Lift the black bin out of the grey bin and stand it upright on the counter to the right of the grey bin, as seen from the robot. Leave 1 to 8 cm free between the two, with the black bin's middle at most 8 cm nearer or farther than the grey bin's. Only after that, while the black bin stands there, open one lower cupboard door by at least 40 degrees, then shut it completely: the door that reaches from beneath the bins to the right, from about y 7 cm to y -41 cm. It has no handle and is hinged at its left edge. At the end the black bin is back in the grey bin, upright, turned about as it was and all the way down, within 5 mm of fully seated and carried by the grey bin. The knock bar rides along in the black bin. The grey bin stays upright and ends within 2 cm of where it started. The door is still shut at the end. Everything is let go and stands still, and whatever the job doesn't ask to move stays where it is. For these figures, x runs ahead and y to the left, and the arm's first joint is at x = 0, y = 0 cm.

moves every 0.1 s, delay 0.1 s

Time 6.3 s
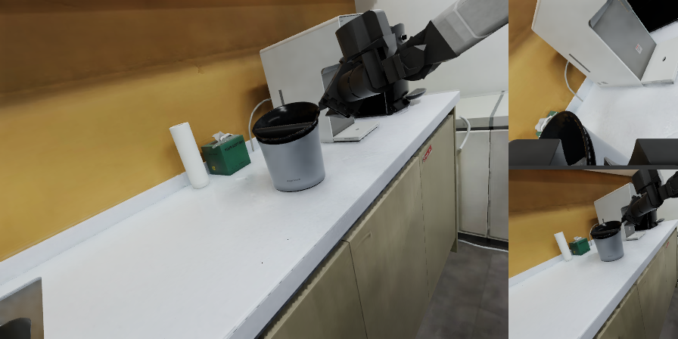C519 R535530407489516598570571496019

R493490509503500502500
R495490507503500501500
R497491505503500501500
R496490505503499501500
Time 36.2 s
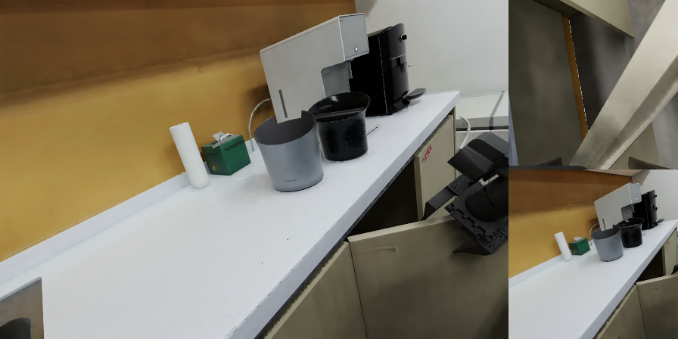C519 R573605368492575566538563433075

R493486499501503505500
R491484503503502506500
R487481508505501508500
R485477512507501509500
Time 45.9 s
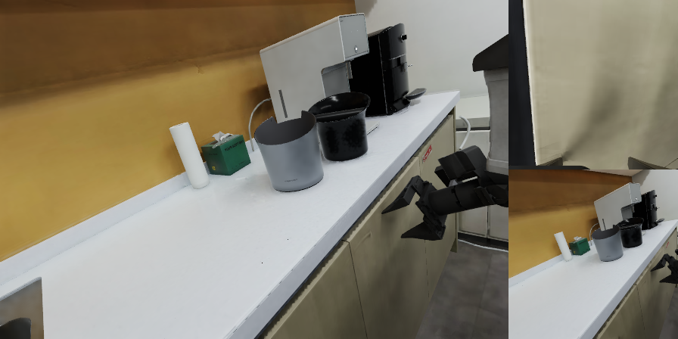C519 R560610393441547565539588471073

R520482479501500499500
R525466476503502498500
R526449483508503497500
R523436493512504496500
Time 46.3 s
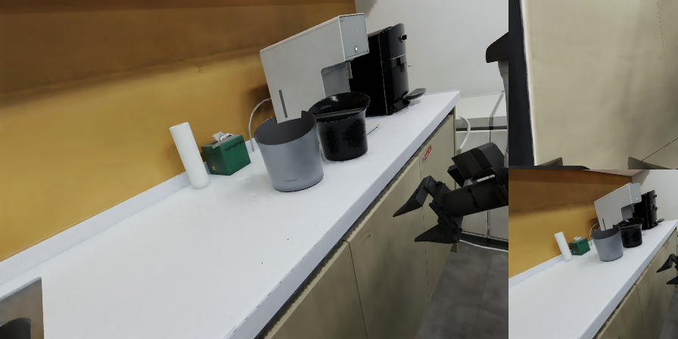C519 R566607386443550565541586469073

R522434498513506494500
R523438502511508492500
R525444502508510490500
R525449504506511489500
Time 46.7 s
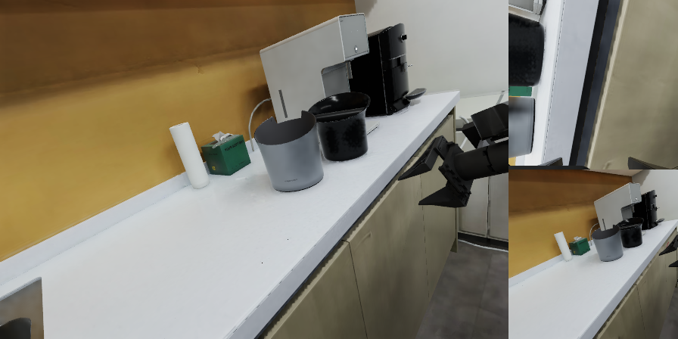C519 R570583388448539576543589484073

R526453505505511489500
R524455510505512489500
R523452515506512489500
R521450518507512488500
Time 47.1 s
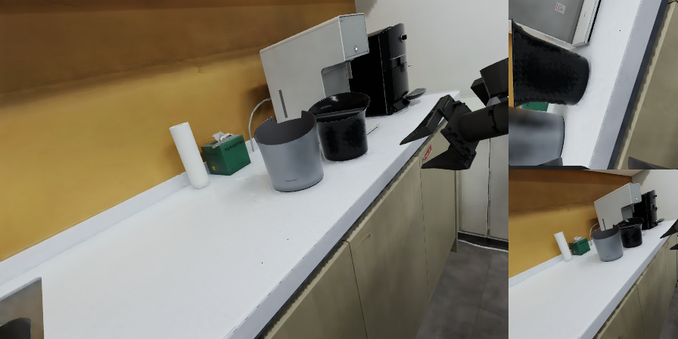C519 R576563392458533585549586490073

R520449519507512488500
R516450522508512488500
R514452523508512489500
R507457526508512489500
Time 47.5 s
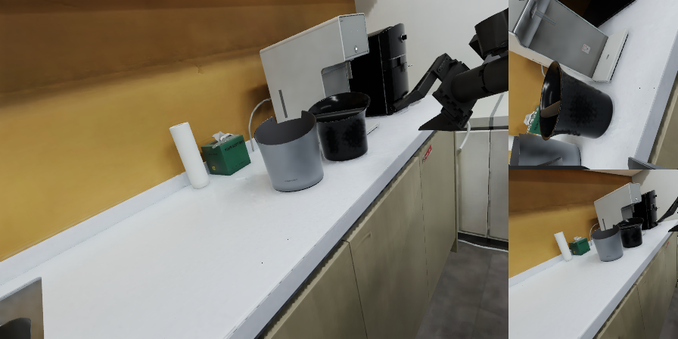C519 R580544401471526592557582495073

R502460528508511489500
R499473532506510491500
R498488531503509492500
R500500526500507493500
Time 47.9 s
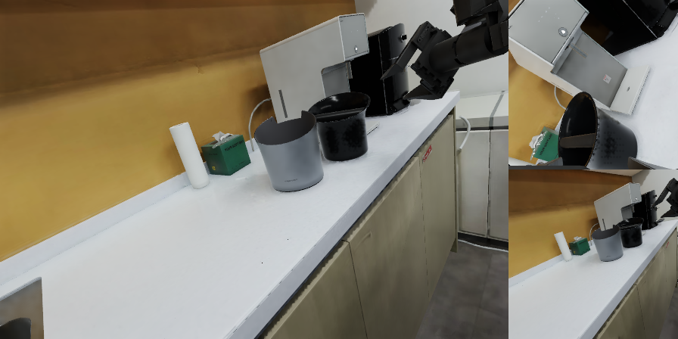C519 R578528412481515597563577500073

R500505521499506495500
R500503517500504496500
R499501514500503498500
R499501512
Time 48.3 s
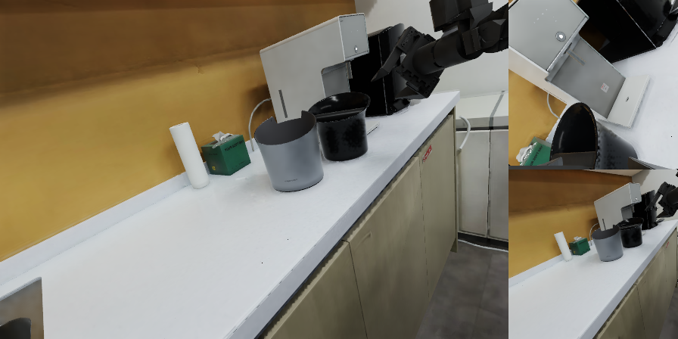C519 R578529419487516598567574497073

R498499510
R498499507
R498500506501501499500
R499501506
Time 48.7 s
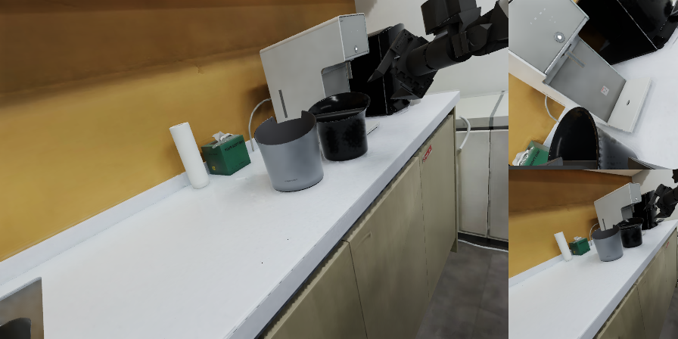C519 R577530423488516598567574496073

R498502507
R499499506
R500496504
R500494501
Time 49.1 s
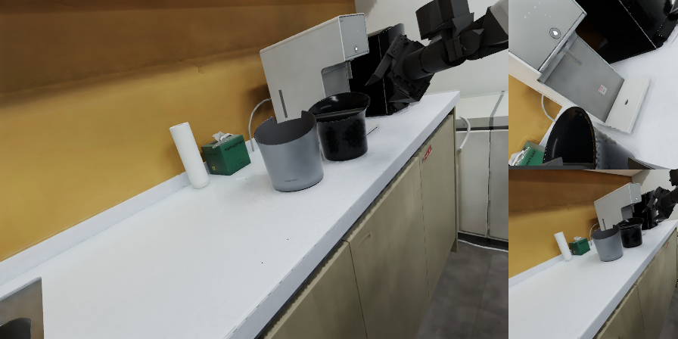C519 R576532425488517598568573495073

R500493501
R500494500
R500494500
R500495500
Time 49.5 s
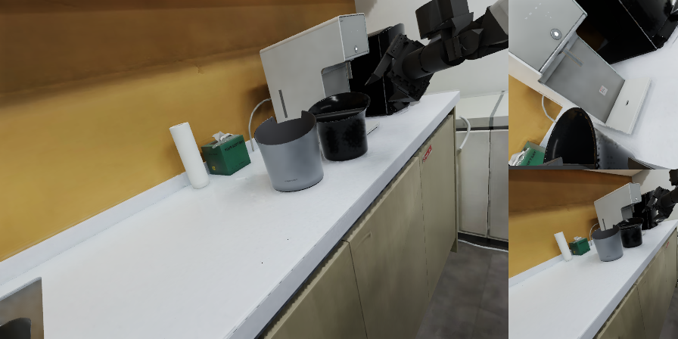C519 R576531425488517598568573495073

R500495500
R500496500
R500496500
R500497500
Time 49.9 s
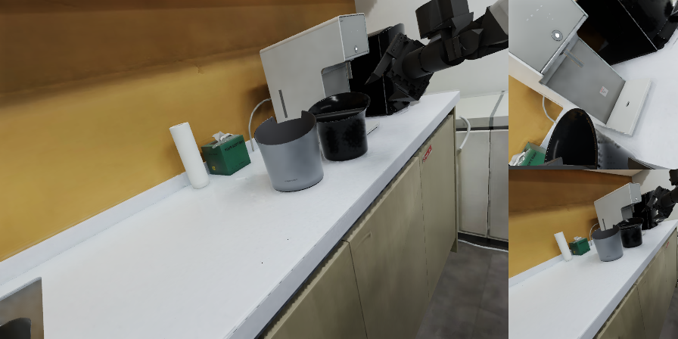C519 R576531425489516598568573496073

R500498499
hold
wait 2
R498501510500500500460
R496503521500500500460
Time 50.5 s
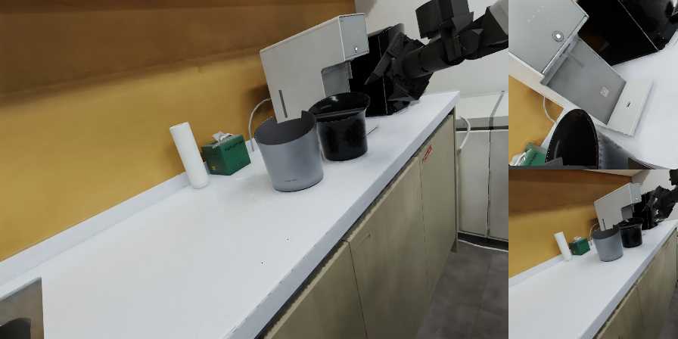C519 R576530425489516598568573496067

R496508528500500500467
R497517528498500500489
R499522518496499499509
R497521513496499499500
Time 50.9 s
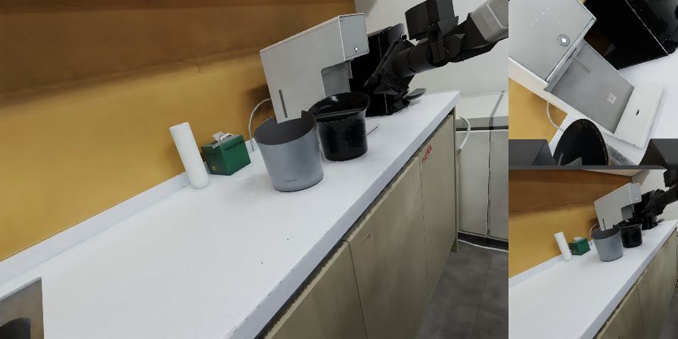C519 R574529433488513598567574498029

R497517510
R496514510
R496516508
R496517507
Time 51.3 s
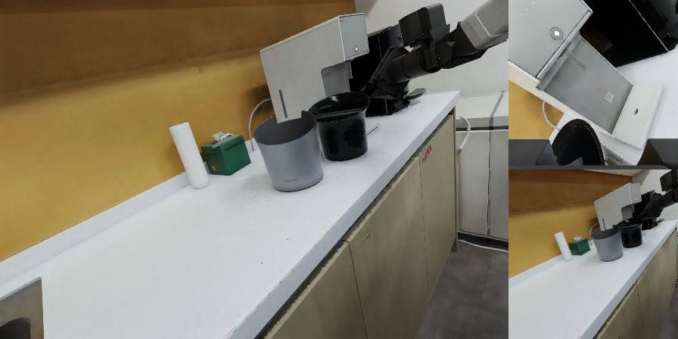C519 R573532436488514598568573497028

R496517507
R496515506
R495514506
R494513505
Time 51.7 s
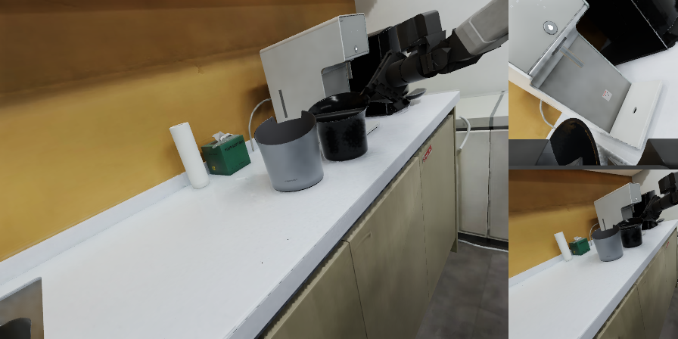C519 R572535437488515598568573497028

R495511505
R497510504
R499510503
R500509503
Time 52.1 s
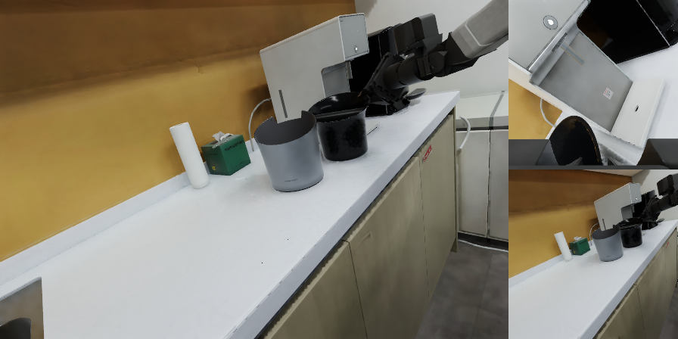C519 R571535437488515598568573497028

R500510503
R500510502
R500507501
R500503500
